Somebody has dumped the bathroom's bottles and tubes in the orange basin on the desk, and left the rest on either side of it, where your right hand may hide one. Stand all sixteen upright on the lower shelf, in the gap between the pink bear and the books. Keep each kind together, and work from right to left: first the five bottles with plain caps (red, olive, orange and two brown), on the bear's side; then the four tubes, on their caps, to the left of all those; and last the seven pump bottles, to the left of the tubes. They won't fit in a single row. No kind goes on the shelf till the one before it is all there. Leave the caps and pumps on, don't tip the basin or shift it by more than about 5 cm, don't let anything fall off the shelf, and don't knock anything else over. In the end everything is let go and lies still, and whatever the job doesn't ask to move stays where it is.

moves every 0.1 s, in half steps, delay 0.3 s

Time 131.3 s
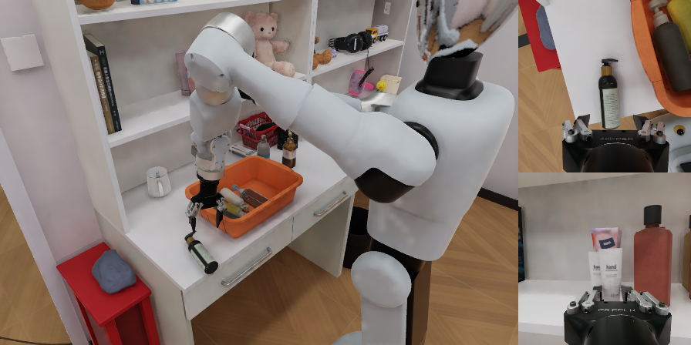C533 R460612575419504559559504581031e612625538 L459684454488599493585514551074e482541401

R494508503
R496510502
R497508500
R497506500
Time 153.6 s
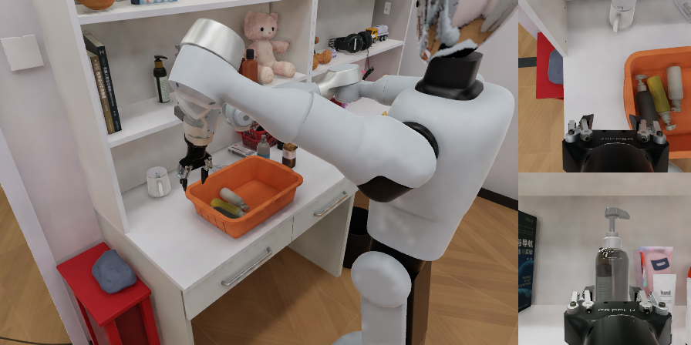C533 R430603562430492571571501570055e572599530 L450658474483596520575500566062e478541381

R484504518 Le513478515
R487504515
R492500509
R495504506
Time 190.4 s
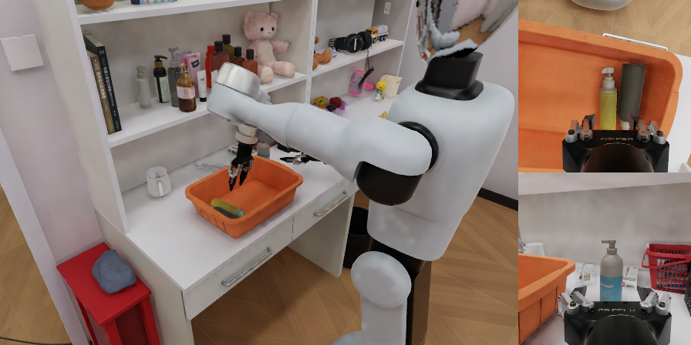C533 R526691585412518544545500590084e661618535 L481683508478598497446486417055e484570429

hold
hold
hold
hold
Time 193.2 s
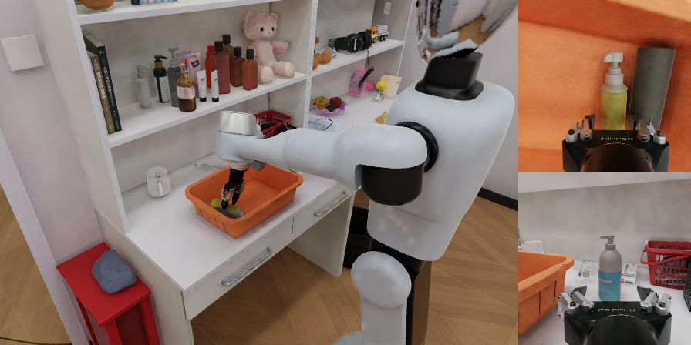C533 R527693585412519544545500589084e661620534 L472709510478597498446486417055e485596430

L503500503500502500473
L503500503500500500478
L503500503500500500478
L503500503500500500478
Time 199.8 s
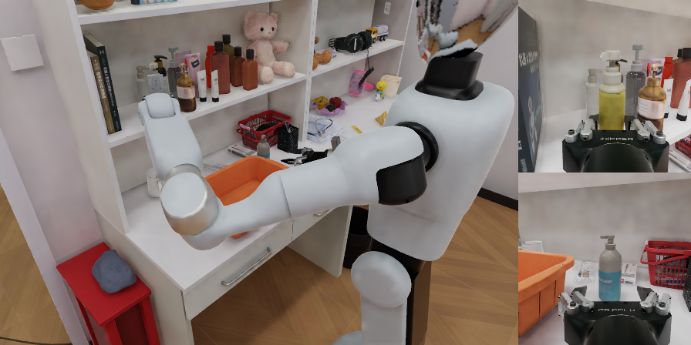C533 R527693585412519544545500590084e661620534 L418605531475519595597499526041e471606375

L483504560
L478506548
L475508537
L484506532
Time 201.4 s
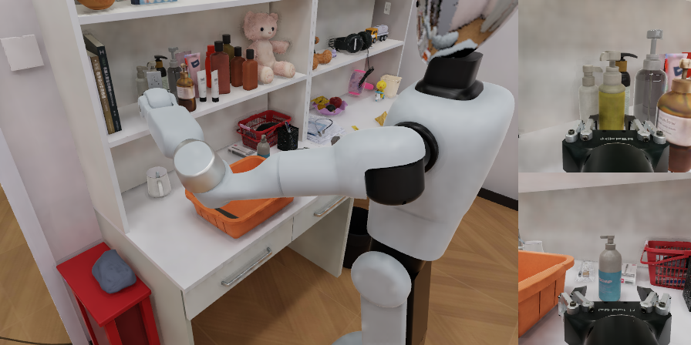C533 R527693585412519544545500590084e661620534 L411611553474519595596498527041e473604400

L500504503
L499504501
L499504501
L500504500
L500504500
L500504500
hold
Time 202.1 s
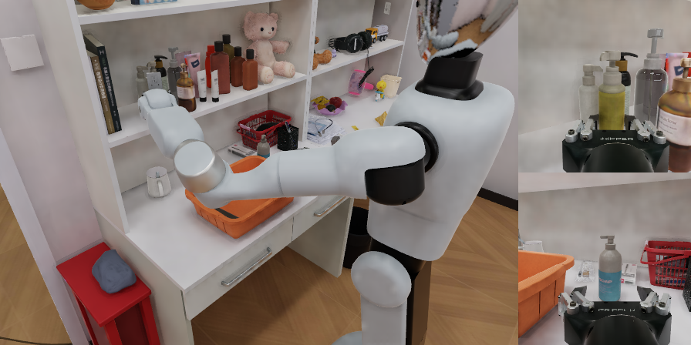C533 R527693585412519544545500590084e661620534 L411611553474518595596498527041e473604401

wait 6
L500502500500500500526
L500502500500500500526
L500500500500500500522
L500490500503500500507
L500488500
L500492500
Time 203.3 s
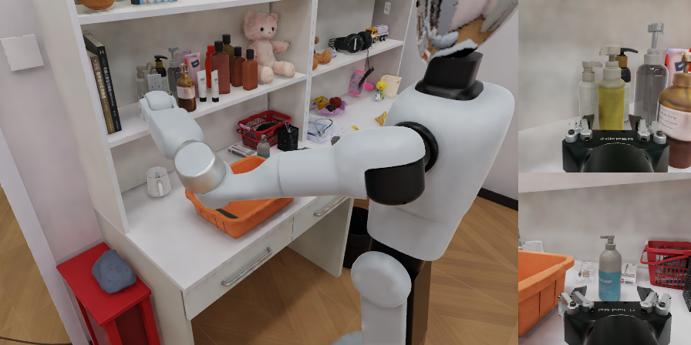C533 R527693585412519544545500590084e661620534 L411613553474519595596498527065e473605401

L500496500
L507492471
L514490443
L512494457
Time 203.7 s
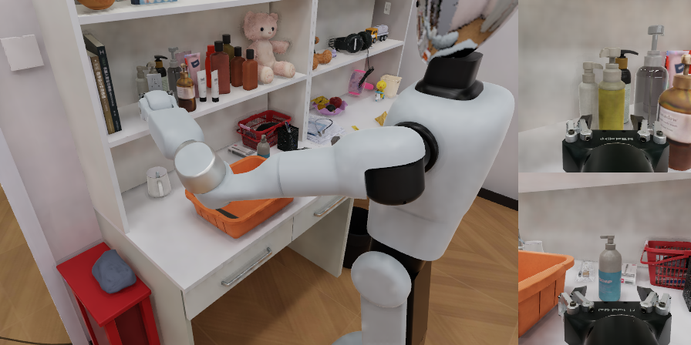C533 R527693585412519544545500590084e661620534 L411612553474519595596498527066e473605398

L524494462
L530492449
L518494427
L521494459
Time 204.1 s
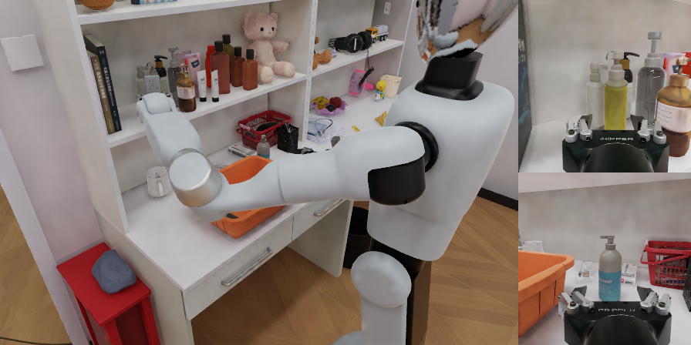C533 R527693585412519544545500590084e661620534 L414610544474518595596498527066e471606389

L525494463
L526494445
L516492426
L518492457
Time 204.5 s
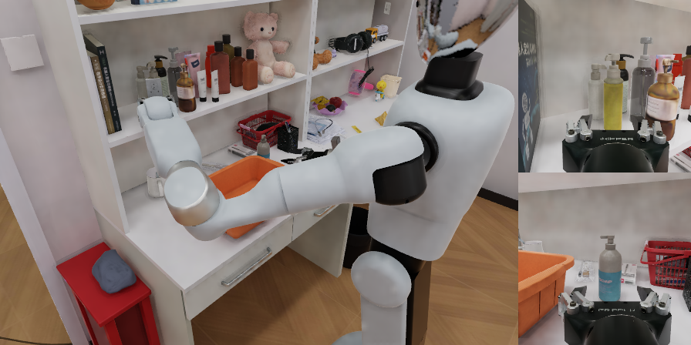C533 R527693585412519544545500590084e661620534 L417609533474518595596498526066e471607377

L528502460496500499500
L534512447493498496500
L534510436494498497500
L543526456490494493500
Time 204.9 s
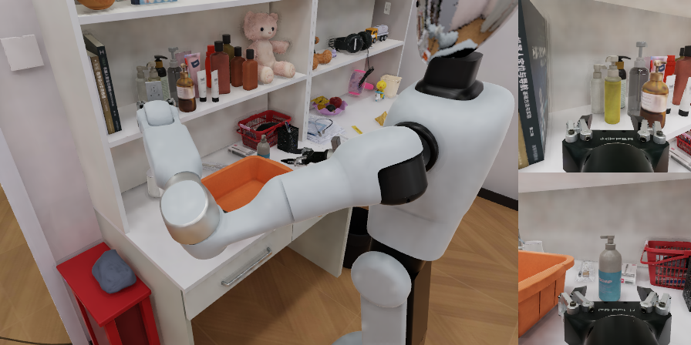C533 R527693585412519544545500590084e661620534 L420608521473520594596498528066e472607365

L548546468483490489500
L557550476481490488500
L550550478480488490500
L550554484480490490500
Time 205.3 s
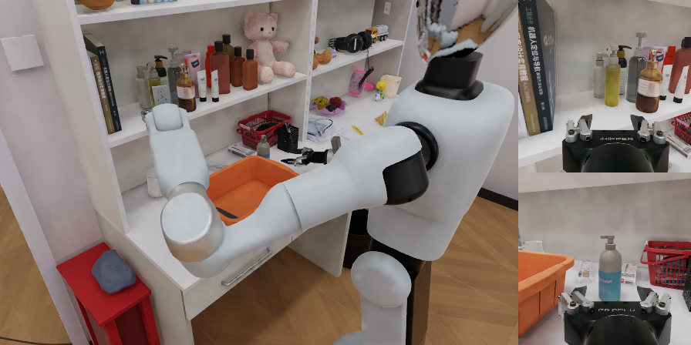C533 R527693585412519544545500590084e661620534 L426615511469529590594495534066e474607356

L549550488483490489500e494488503
L549554488483490489500e492482509
L548556486480490490500
L545556489480490490500
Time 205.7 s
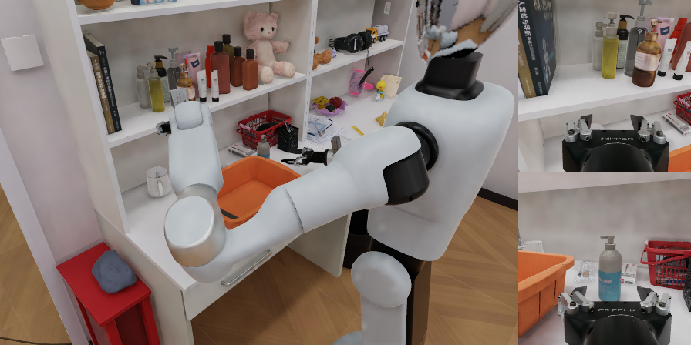C533 R527693585412519544545500590084e661620534 L434626506464544582590492544066e474607356

L548552492481490491500
L548556489480490490500e489482530
L548558492480490490500e486472533
L541552491478488491500
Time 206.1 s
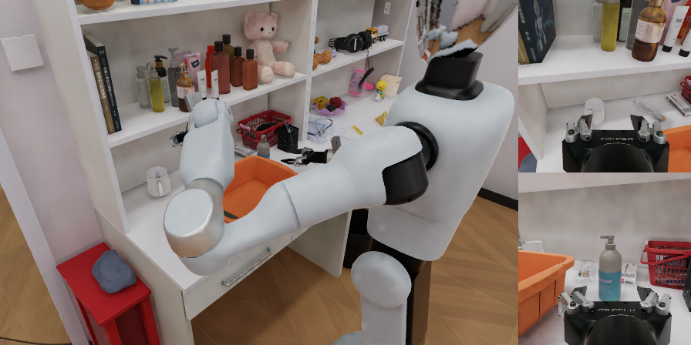C533 R527693585412519544545500590084e661620534 L442636503460558571585493553066e473606360

L546558491478490488500
L543552491481490491500
L538554488481488491500e491478543
L542556490478488488500e490470550
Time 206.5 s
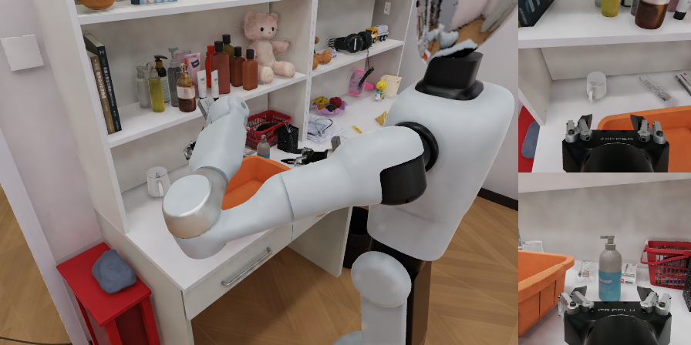C533 R527693585412519544545500590084e661620534 L452649500461572558579495561066e471603368

L535550488478490491500
L536552490478488491500
L539558487478486491500e498482558
L538550491481488491500e497472554
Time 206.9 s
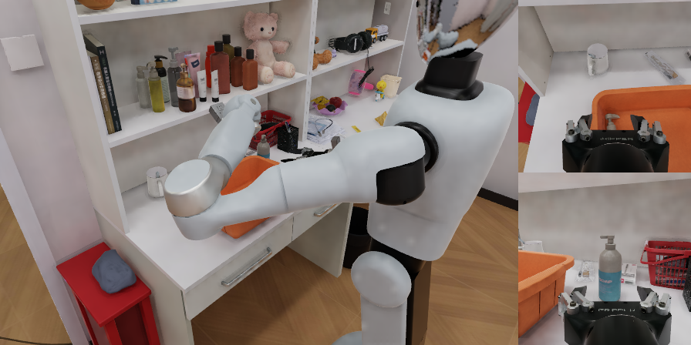C533 R527693585412519544545500590084e661620534 L461659498462582543574498567066e469601377

L532548486480488492500
L531548487480488492500
L531544490481490491500e504480552
L515528492488494495500e500464533
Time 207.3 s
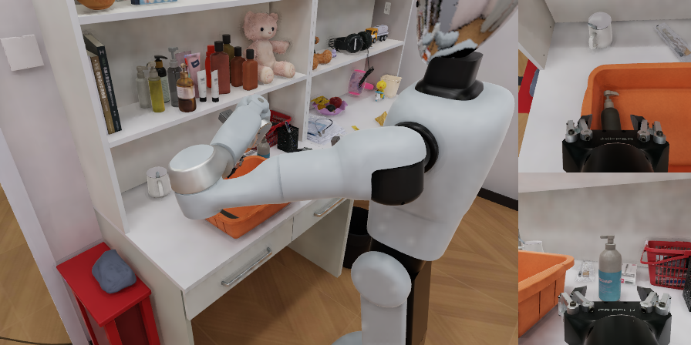C533 R527693585412519544545500590084e661620534 L469670495465590527567504574066e469598388

L506516497492494500500
L514522494491494498500
L518522495491496495500e503476530
L510520492491494498500e501466525
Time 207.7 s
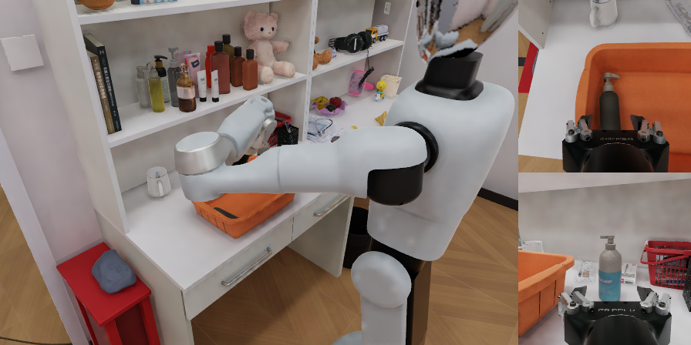C533 R527693585412519544545500590084e661620534 L473676493467593516563509577066e470594396

L501508499494496500500
L506512497
L504512496496496499500
L508514497494496497500e505480521
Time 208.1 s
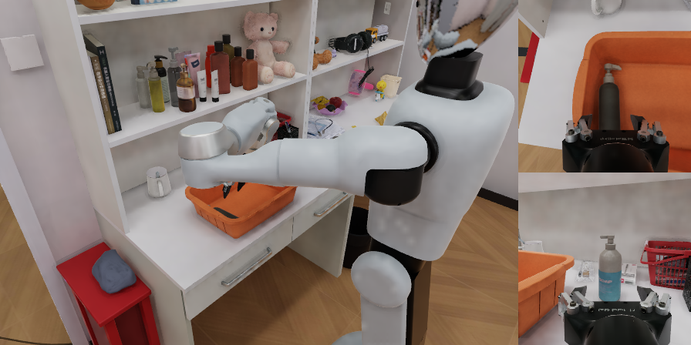C533 R527693585412519544545500590084e661620534 L477679493470595511562511578066e471591401

L510514498494496497500e504474522
L500506497
L500506500
hold
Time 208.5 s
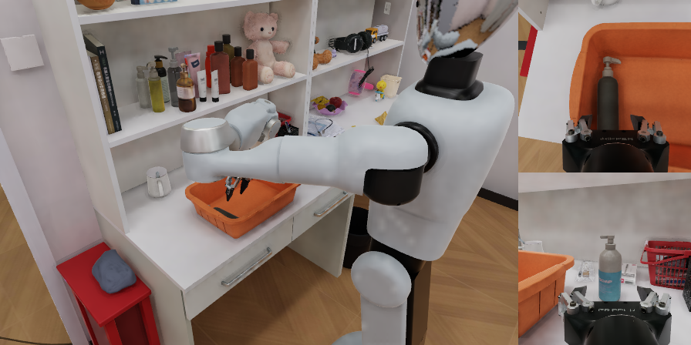C533 R527693585412519544545500590084e661620534 L479681492471595507560513579066e471590403

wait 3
L490530502
L482558502
L486550495
L486538498
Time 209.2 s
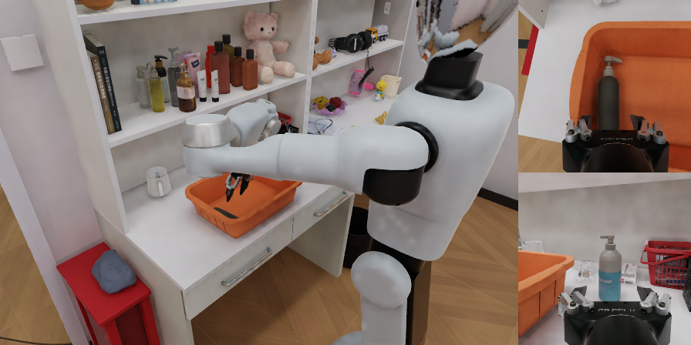C533 R527693585412519544545500590084e661620534 L478683493471595507560512579066e472589405

L485540505
L484546499
L487538499
L490528502
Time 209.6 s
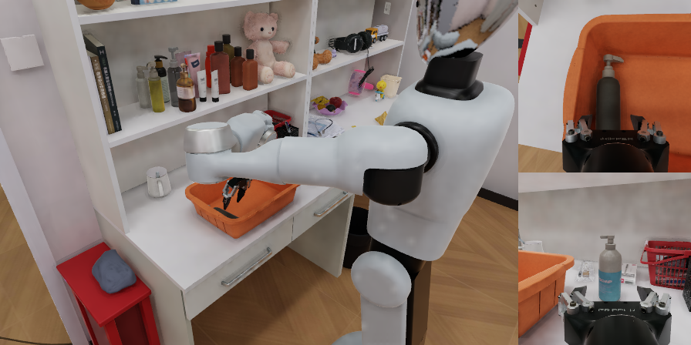C533 R527693585412519544545500590084e661620534 L475693493471595507560513579066e472593405

L492524500
L494520500
L494518500
L494518500
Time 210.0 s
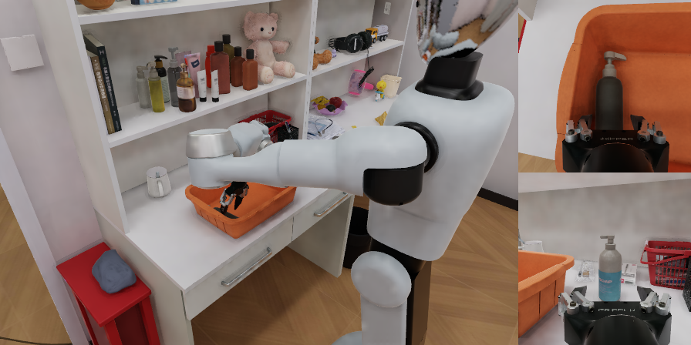C533 R527693585412519544545500590084e661620534 L473700493471595506560513579066e473596406

L494516500
L494516500
L496516502
L496516499
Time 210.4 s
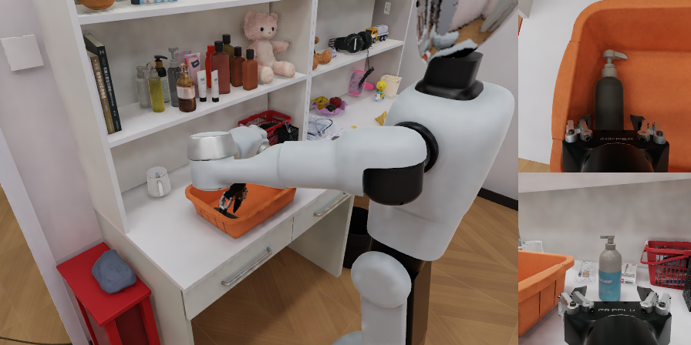C533 R527693585412519544545500590084e661620534 L472703493471595506560513579066e473598407

L496516499
L494516500
L494516500
L496510499500500500464
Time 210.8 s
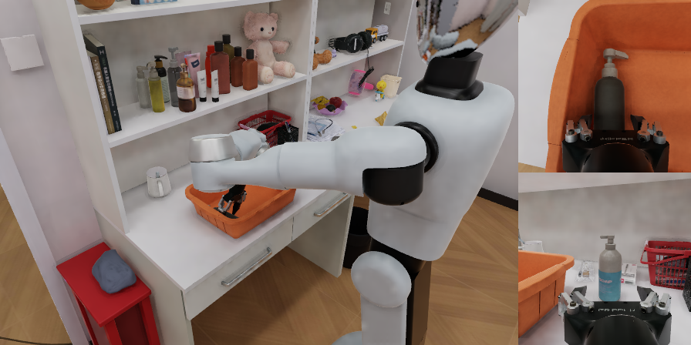C533 R527693585412519544545500590084e661620534 L471706493471595506560513579066e474599407

L499504499500500500464
L500502500500500500473
L500502500500500500478
L500500500500500500478
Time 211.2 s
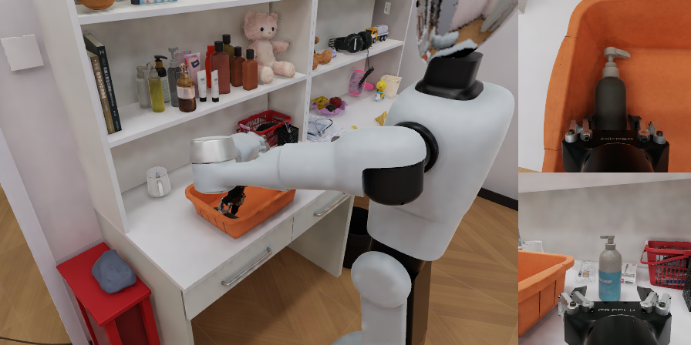C533 R527693585412519544545500590084e661620534 L470708494471595506560513579053e474600407

L500500500500500500478
L503490503
L504480504
L509454508
L512434516
L512416522
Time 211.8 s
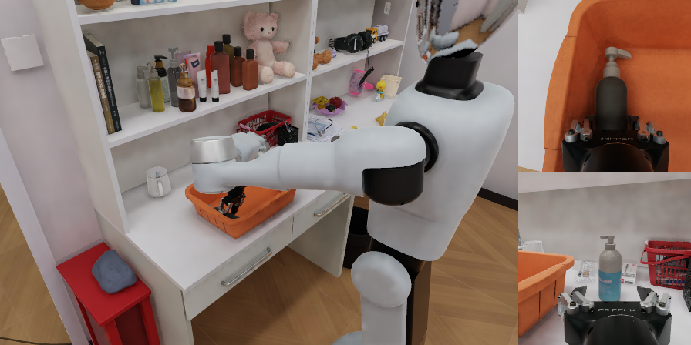C533 R527693585412519544545500590084e661620534 L471708493471596506559513579053e474599407

L514408521
L509438517
L503474511
hold
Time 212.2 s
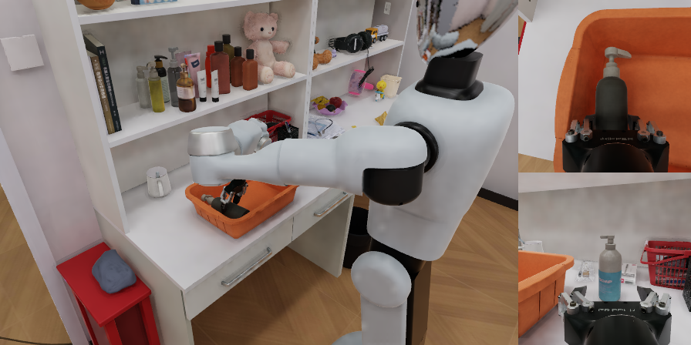C533 R527693585412519544545500590084e661620534 L473693495471596505559514580053e473595408

hold
hold
hold
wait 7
L487478505508502510490
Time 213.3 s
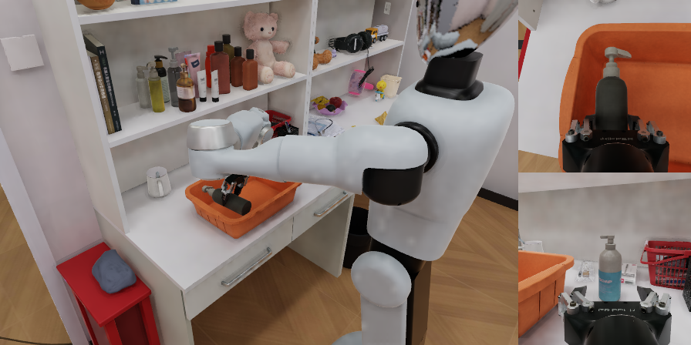C533 R527693585412519544545500590084e661620534 L474690497471595506560513579053e473591407

L473454508516504518490
L465436509522504523490
L464432507525504526490
L468428509527506527490
L466428507525506526490
L466428507525506526490e491468457
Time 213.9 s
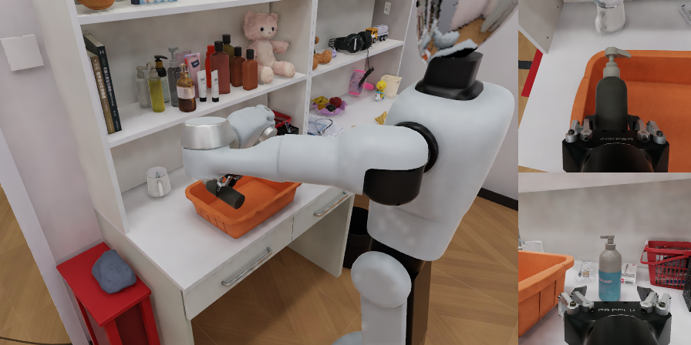C533 R527693585412519544545500590084e661620534 L466678500456587521559511580053e471588401

L464426507528506526490e492472458
L465426506527506527490
L465428506525504526490
L466428507527506524490
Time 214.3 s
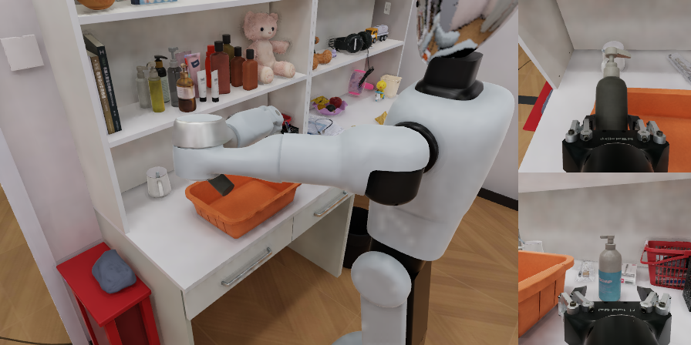C533 R527693585412519544545500590084e661620534 L458662502441571539561507579053e469583392

L462426506528506526490
L459426503525504526490
L462428506525504526490
L459424506528504526490e500516462
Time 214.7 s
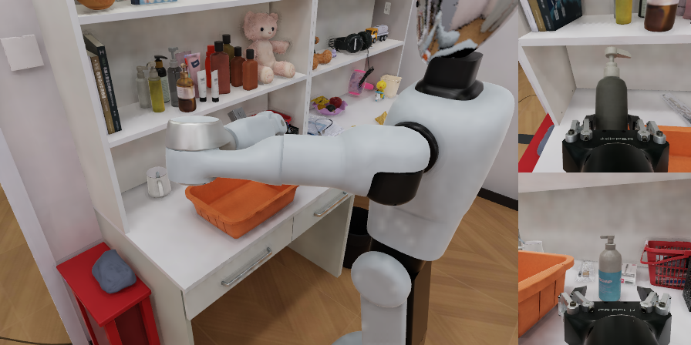C533 R527693585412519544545500590084e661620534 L450646504431549553563503578053e468581384

L461428505527504524490e500522462
L458428505527504524490
L457424509528506526490
L446428505527504527490
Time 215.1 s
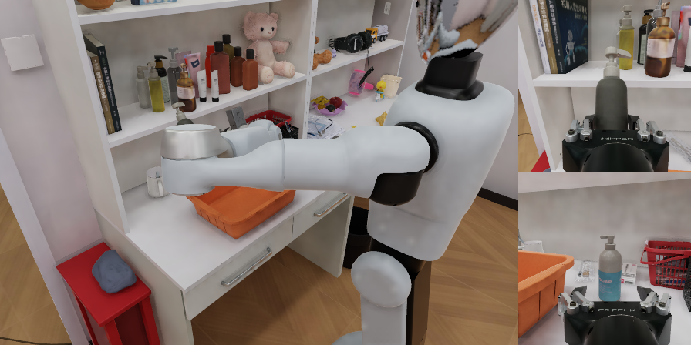C533 R527693585412519544545500590084e661620534 L442630505426524563565501576053e467582378

L445430507525502526490
L438430514525504526490e502528491
L433428520527504527490e501536499
L427452523518500519490
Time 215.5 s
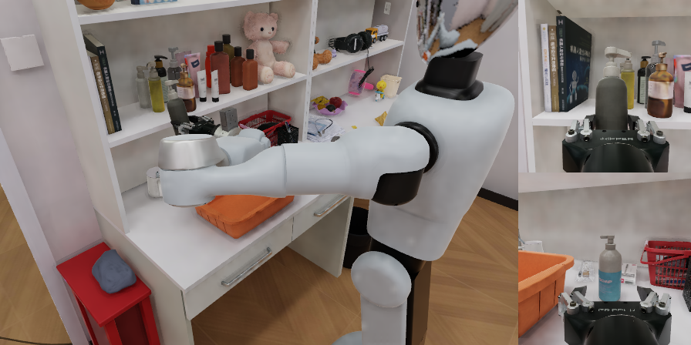C533 R527693585412519544545500590084e661620534 L435613508427496568569498573053e468584374

L431470534509500511490
L440476540509500508490
L437486540506498505490e502532537
L437500545e503538538
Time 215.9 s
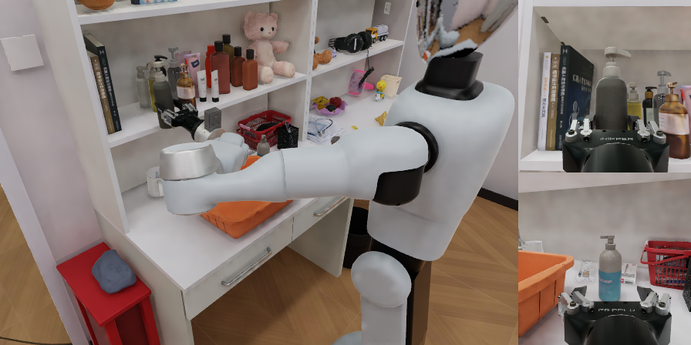C533 R527693585412519544545500590084e661620534 L423602515432478570572498570053e468589376

L435502544
L454498526
L454502526
L449508538
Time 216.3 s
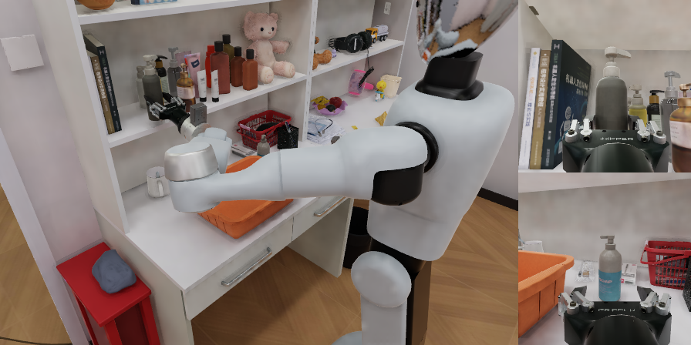C533 R527693585412519544545500590084e661620534 L413601525432475569572498570053e468593384

L453506533e510530539
L454504523e510532531
L457508520
L470508518
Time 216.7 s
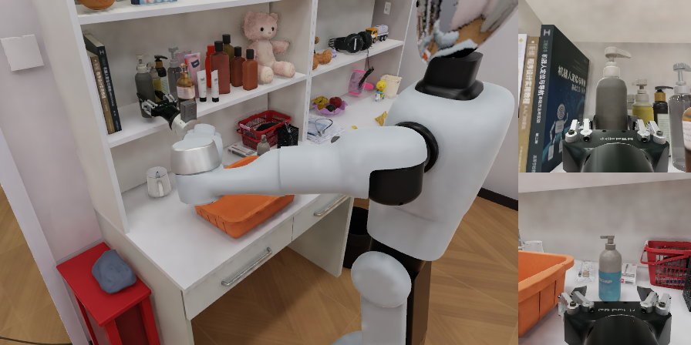C533 R527693585412519544545500590084e661620534 L406602533432475569572498569053e469596392

L474506511
L475506510
L479506508
L486504503
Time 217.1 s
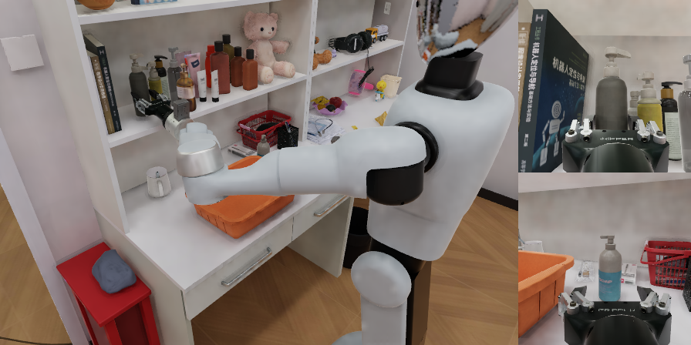C533 R527693585412519544545500590084e661620534 L400604537432475569571498570053e471599398

L489506501e504518504
L490508502e506520505
L490512505
L492510500
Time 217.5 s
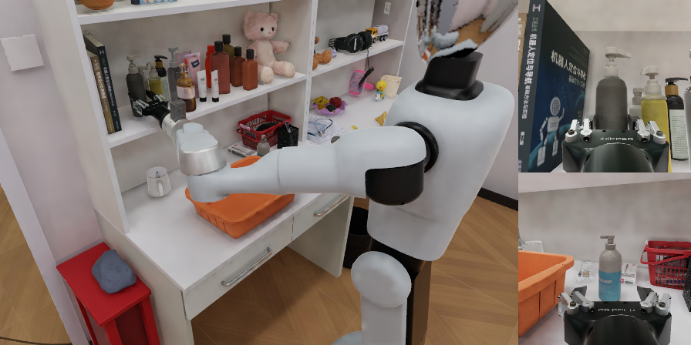C533 R527693585412519544545500590084e661620534 L398605539432474568571498570053e472601401

L496510499
L494506497
L496506499
L497506497
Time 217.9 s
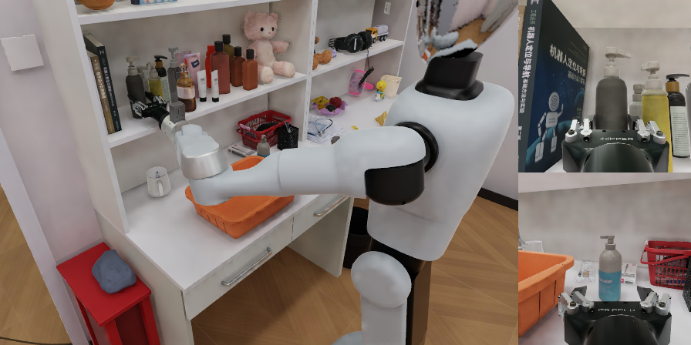C533 R527693585412519544545500590084e661620534 L397607539432474568571498570053e473603402

L497504497
L497504497
L497506497
L497504497
L499504499
L499504499
L499504499
